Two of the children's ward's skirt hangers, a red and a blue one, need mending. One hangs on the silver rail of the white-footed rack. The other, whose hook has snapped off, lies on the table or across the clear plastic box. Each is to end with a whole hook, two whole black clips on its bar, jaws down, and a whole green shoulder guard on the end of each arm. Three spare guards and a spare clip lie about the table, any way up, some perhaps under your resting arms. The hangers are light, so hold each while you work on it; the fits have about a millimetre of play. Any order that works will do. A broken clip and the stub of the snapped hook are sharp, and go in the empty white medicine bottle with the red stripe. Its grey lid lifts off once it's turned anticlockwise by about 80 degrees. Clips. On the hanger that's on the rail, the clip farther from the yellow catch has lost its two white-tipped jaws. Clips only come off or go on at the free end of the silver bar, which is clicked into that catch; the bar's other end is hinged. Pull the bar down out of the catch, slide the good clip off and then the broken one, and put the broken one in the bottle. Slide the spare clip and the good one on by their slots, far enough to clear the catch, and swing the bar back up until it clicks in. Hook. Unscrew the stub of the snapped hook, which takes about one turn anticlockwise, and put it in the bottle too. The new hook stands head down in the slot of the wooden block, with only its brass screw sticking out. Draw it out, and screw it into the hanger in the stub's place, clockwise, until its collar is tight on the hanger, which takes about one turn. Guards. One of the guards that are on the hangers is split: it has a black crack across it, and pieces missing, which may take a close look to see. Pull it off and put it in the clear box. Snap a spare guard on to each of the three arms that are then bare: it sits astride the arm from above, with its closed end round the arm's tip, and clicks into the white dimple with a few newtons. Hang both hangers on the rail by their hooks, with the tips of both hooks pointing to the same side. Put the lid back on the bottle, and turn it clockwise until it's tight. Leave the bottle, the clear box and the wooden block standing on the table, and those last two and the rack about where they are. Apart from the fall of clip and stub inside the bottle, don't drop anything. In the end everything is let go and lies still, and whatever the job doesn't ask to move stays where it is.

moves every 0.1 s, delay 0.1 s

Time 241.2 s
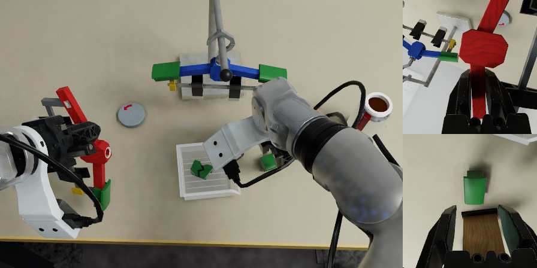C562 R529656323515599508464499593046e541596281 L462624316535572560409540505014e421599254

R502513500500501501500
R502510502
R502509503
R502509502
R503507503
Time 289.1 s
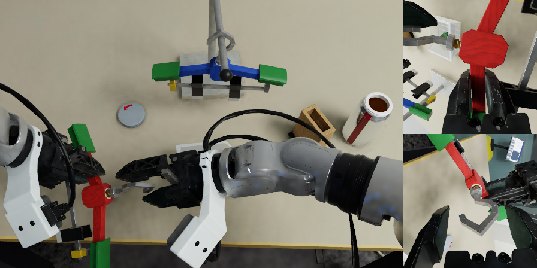C562 R477628296410543503457410497061e554597277 L462639304552585505417552479014e427602265

R500504498560470497500
R500502499560470497500
R500501498560469497500
R500500500560470498500
R500501500560470498500e503506498
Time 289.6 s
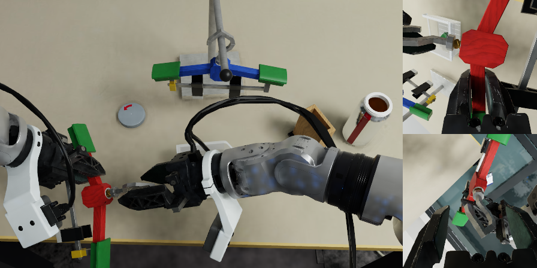C562 R477630296410543501476452416061e555597276 L462639304553585505417552479014e427602265

R501502499560470498500e503505499
R500501499540480498460
R500500499521489499460
R500502498506496499460
R500501498502498499472
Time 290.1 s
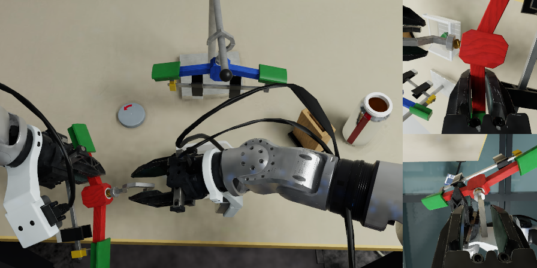C562 R478631296410544501500500400015e555598276 L462639304553585505417552479014e427602265

R500502499501499499485
R501502500
R501502501
R501502500
R501502501480510500496
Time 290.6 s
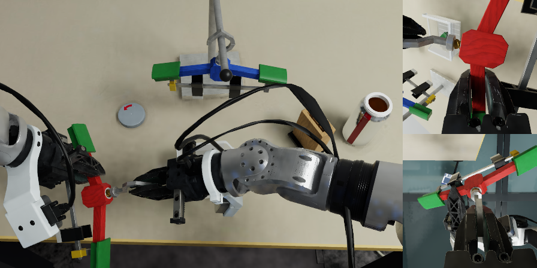C562 R478631295410544499501501400005e555598276 L462639304552585505417552479014e427602265

R500502500460520500496 L501500500
R500501499444528501496
R501501499440530501496 L501499501
R501501499459520501496
R501501500479510501496
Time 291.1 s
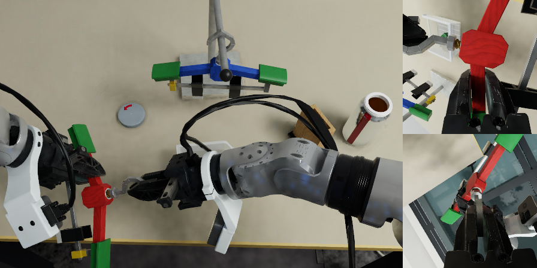C562 R477630295410544501471442424005e555598276 L462640304553585505417552479014e427602265

R500501500493503501496
R500501500497501500496
R500501500477511501496 L501499500
R500501500458521501496
R500500500444528502496
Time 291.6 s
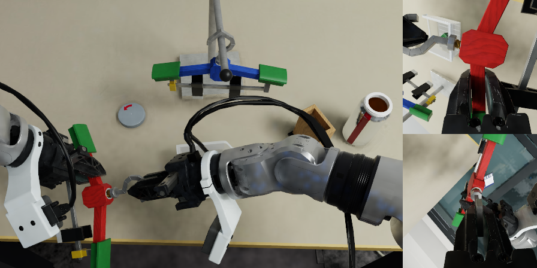C562 R477629295410544501461422451005e555598277 L462639304552585505417552479014e428602265

R500500500441529502496 L501499500
R500500500439530502496
R500500500439531502496 L501499500
R500501500439531502496e505511497
R501502501439531502496e505511497
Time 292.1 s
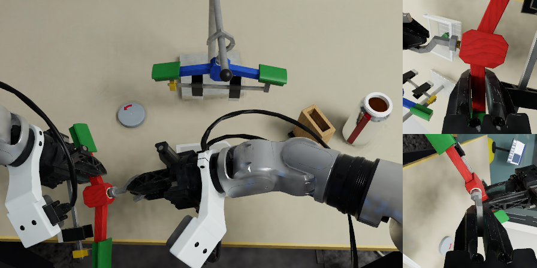C562 R476629296410544502459416536005e555600276 L463639304552585505417552479014e428602265

R501500502440531502496 L501500500
R501501502440531500496 L502499500
R502502502439531500496
R502503502439531500496
R502503501460521500540
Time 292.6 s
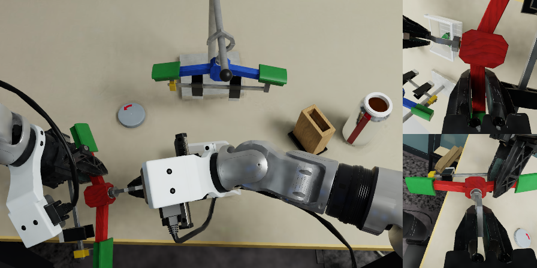C562 R477629298411545502492480598005e556602276 L463639304553585505417552479014e427602265

R501503500480511499540
R500499500495503501540
R500498501498502501528e500505499
R499498501499501501515
R499498502500501500505
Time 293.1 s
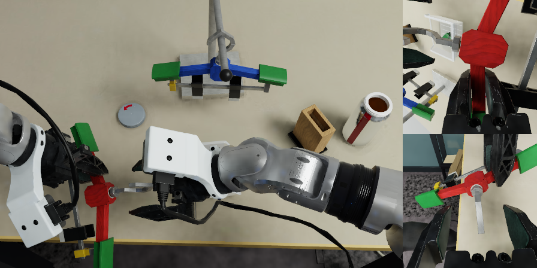C562 R477630298411546503502498600061e556603276 L463639304553585505417552479014e427602265

hold
hold
hold
R500499500521490500500
R500500500541480499500
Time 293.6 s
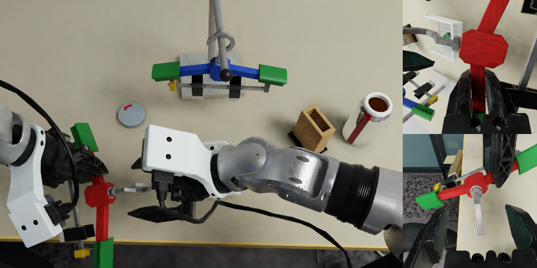C562 R477630299412547504500492600062e556603276 L463639304553585505417552479014e427602265

R500500499554472499500
R501503497557470498500
R502504497558470498500
R502505498558470497500
R502505498558470497500
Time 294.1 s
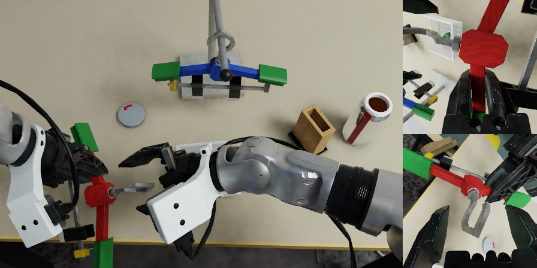C562 R476628297410544504464422552062e556604276 L463639304553585505417552479014e427602265

R502505498558470497500e498505501
R501504497558470497500e498504501
R501502498558470498500
R502502499558471498500
R502502499558471497500
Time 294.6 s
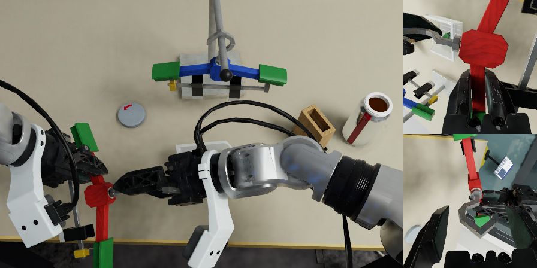C562 R477630296410543502462423450062e555604276 L463639304553585505417552479014e427602265

R501501499558471498500
R501501499559470498500
R501500501560471498500
R500501500560471498500
R500501499539480498460
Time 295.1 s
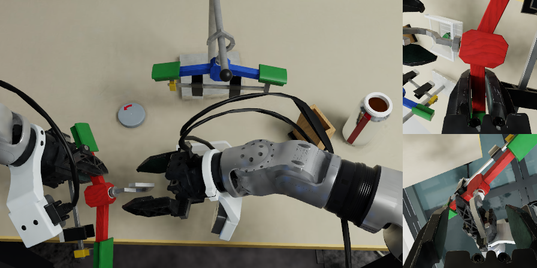C562 R478631296410544501491485401062e556603276 L463639304553585505417552479014e427602265

R500500498518490499460
R501501499504497499460
R501501499501499500471
R501501499501499500484
hold
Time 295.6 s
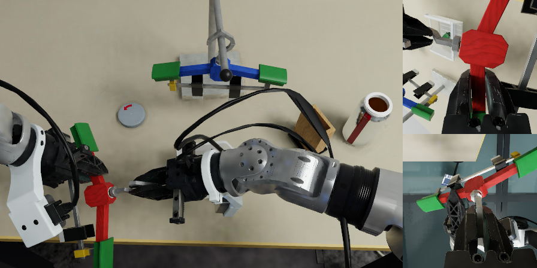C562 R478631295411545499501501400005e556603276 L463639304552585505417552479014e427602265

hold
hold
R501500500482509500496
R500500500464518501496
R501500500451525501496 L501500500
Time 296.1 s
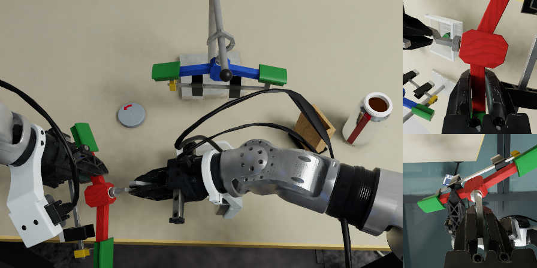C562 R478631295410544500493486401005e556603276 L463639304553585505417552479014e428602265

R500500499448526501496
R500500500447526501496 L501500500
R500500500446526502496
R500500500446526502496 L501499500
R500500500447527502496
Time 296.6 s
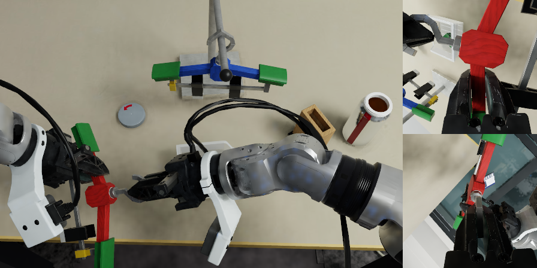C562 R477630295410544501463425446005e555604276 L463639304553585505417552479014e428602265

R500500501464518502496
R500500501481509502496
R500500502493504501496
R500501502496503501496
R500501502497502501496
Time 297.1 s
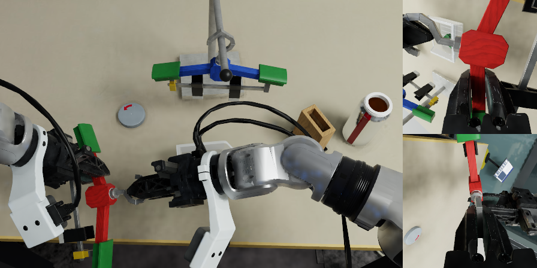C562 R477629295410544501457413475005e555605276 L464639304552585505417552479014e428602265

R501501502497502501496
R501501502
R501501502
R501501502
R501501502
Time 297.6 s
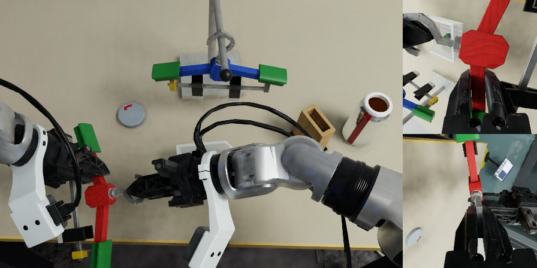C562 R477629295410543500458412478005e555606276 L464639304552585505417552479014e428602265

hold
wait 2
R500501501501501499526
R500501501501501499526
R500500498501499499518
R497496493501496501500 L501502499
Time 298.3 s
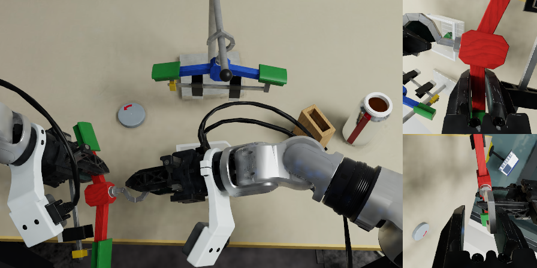C562 R478630297411545505455413480029e555606276 L464638304553585505418553479014e427602265

R497496493501496501500
R497496496
R498497497 L499502500
R498497499 L499502500
R499498499 L499502500
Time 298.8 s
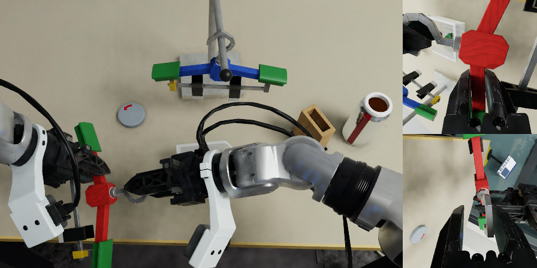C562 R477630296410544502456413478029e555606276 L464638304553585505418553480014e427602265

hold
hold
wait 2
R513494499
R527487498500501501500
R526486498
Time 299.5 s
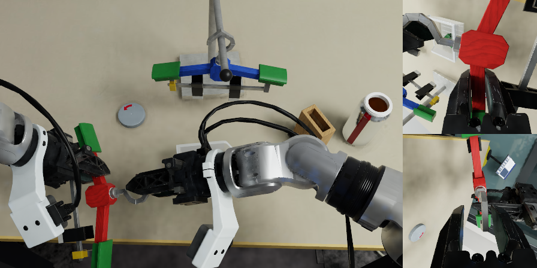C562 R482628297411545504455413477029e558604274 L464639304553585505417552480014e428602265

R526488495498501502500
R531493495498502501500
R540493498498504501500
R525495496498502501500
R525497497498503502500
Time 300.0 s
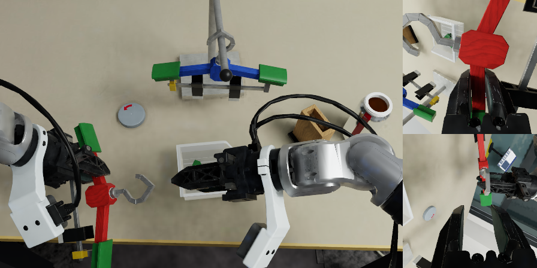C562 R495624296411545507455413479029e567600266 L464639304553585505417552480014e428602265

R531500497498505502500
R542501499498507501500
R528502498499504500500
R528501499499504500500 L504498502502497497490
R533502500499506500500 L509497503504494494490
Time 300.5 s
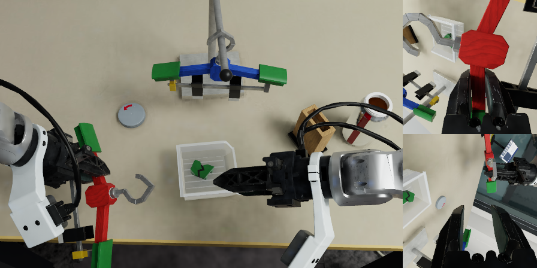C562 R507623295410543512456412482029e573597258 L464639304553585506418553479014e427602264

R544503501498508499500 L512495504506492491490
R530503500498505500500 L510495504505494493490
R531503501499505500500 L510494505505494493490
R535503501499507500500 L512493506506493492490
R545503501499509499500 L512493506506491491490
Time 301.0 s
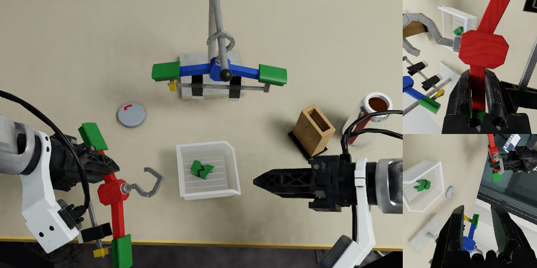C562 R522623295412543520454412486029e576595251 L468638305561578516427563474014e424603260

R532503500498506500500 L510494505505494494490
R533503501498506500500 L510493505506493493490
R537503501498507500500 L512493505506492492490
R544504501498509499500 L512493506507491491490
R530504500499506499500 L516491508508489489490
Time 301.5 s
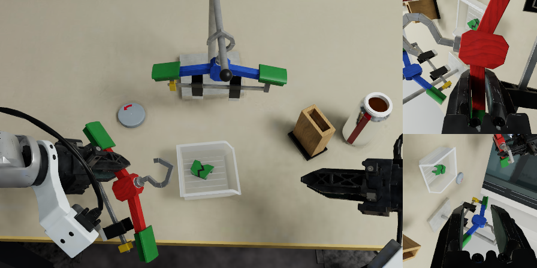C562 R537622295413542527454412490029e577593247 L473637307566569529438572470014e422604256

R516504500499504499500 L517491509510487487490
R507504499 L519490509511486486490
R506504500498503499500 L519489509511486486490
R505504500498502499500 L519488510511486486490
R505504500 L518489510511485486490
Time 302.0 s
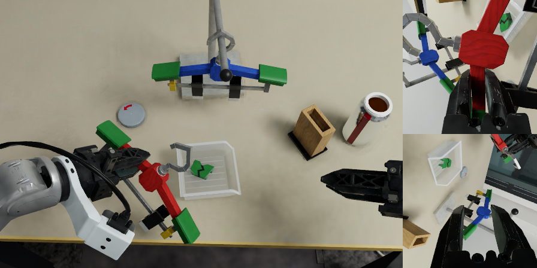C562 R540623295414542529454412491029e577593246 L481635310570551550459586469014e421607253

R504503499 L518489510512485485490
R502503499 L518489509512485486490
L517488509512485486490
L516489508511485487490
L515490508511485487490
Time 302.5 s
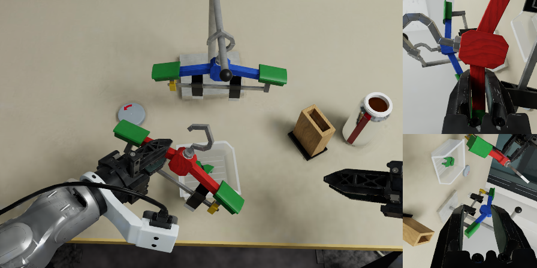C562 R541623295415543529453412492029e578593246 L490632314565528571487596475014e424616255

L516489507512485487490
L515489507512485487490
L514489507512485487490
L513489508512484487490
L511490508512485488490
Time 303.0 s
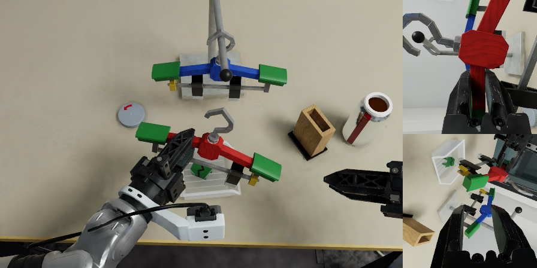C562 R541624295415543529453412492029e578593246 L498630318551506586511598486014e434628261

L506491505510489492490
L502492506508493495490
L501491507506496497490
L503492507505498497490
L503490506505498497490
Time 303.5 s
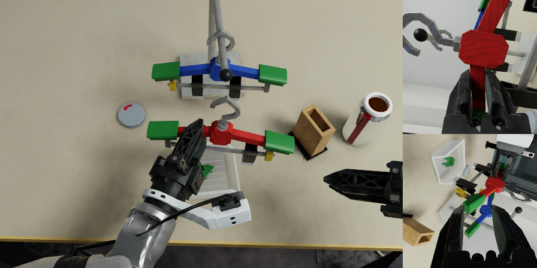C562 R541623295415543529453412492029e578593246 L500630322540497592519598495014e443635263

L504490506505499496490
L505490506505499496490
L504490505505499497490
L503491502504500498490
L503491499504501498490
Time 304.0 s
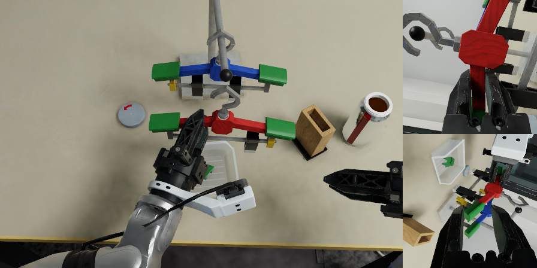C562 R541623295415543529453412492029e578593246 L500630325537494593522598498014e445635264

L504491497503501498490
L503491497503501498490
L503491497503501499490
L503491497503502499490
L503492497503501499490
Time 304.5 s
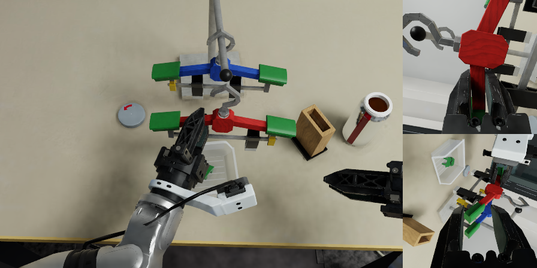C562 R541623295415543529453412492029e578593246 L501629325537493593523597498014e446635264

L502494498
L500497499
hold
hold
hold
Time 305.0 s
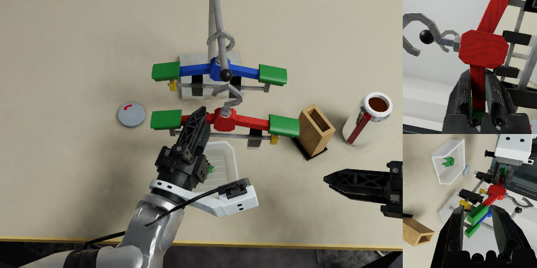C562 R541623295415543529453412492029e578593246 L501627325537491592524597500014e446635264

hold
L500500508
L500499515
L499500521500499500490
L498502520
L498502518
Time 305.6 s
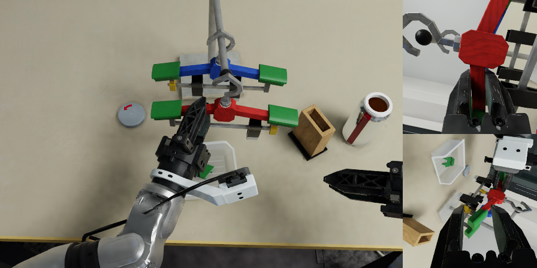C562 R541623295415543529453412492029e578593246 L501627330537489592523597502014e447634265

L498502515499498500490
L499502512
L499503511499497499490
L498502508
L498503507499497499490
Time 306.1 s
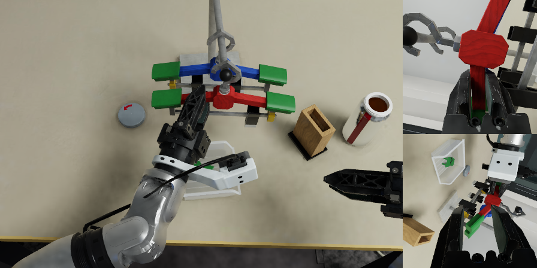C562 R541623295415543529453412492029e578593246 L501628335534490593523597502014e449634267

L498505505499497500490
L498506506499497500490
L498504504499498500514
L499503502499499500509
L500501501500500500507
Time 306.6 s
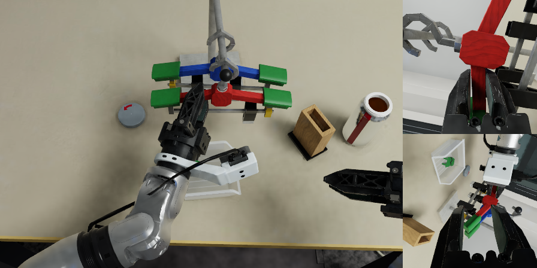C562 R541623295415543529453412492029e578593246 L500629336531489594523597503023e450634267

L500502501
L500503501
L500503501
L500503501
L500502501
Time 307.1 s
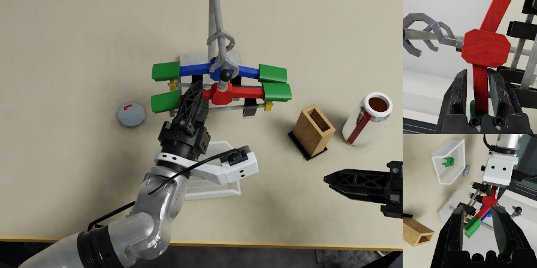C562 R541623295415543529453412492029e578593246 L500629336531489594523597504023e450634267

hold
hold
hold
hold
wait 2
R504502503497505505540 L498501493
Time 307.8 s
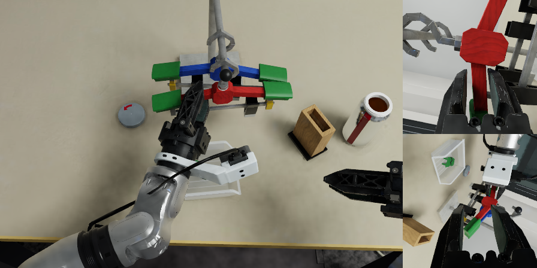C562 R541623295415543529453412492029e578593246 L500629336532490594523597503023e450635267

R507505506493509510540 L496502487
R510506509491512515527 L494502480
R510506509491512516508 L493502477
R511507509491512516500 L489495474
R510506509491513516500 L486487472
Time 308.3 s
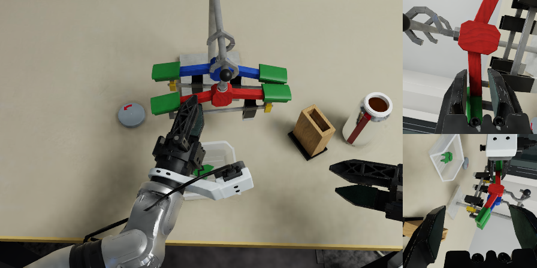C562 R545627298413532538469405510070e578596247 L497631329531491595523597501023e446635264

R509505509492511514500 L483474480502500500540
R508504508493510512500 L483466489501500499540
R507504507494509511500 L482461496501500499534
R508504506493509511500 L479460500499499497515
R507505506493509511500 L478463503496499496505
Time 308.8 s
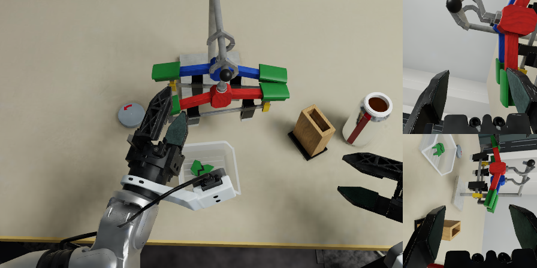C562 R548629301415522548489404524070e577601249 L490617325532490594523597502069e439631264

R507505506493508510500 L478465505495499494500
R509507507492510512500 L478474509491497490500
R511507508491511514500 L479483511487497487500
R512508508491512515500 L480493513484496484500
R512508508491513515500 L480500512483495484500
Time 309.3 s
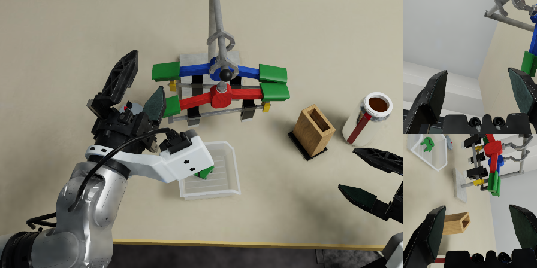C562 R552632304420512558511407535070e576605251 L482606328529500596537592489070e437625267

R512509508490513515500 L480506510483495484500
R512508509490513515500 L479508508483495485500
R513509509490513515500 L479511506483495484500
R513508509490513514500 L480514504483495484500
R513508509490513514500 L479515503483495484500
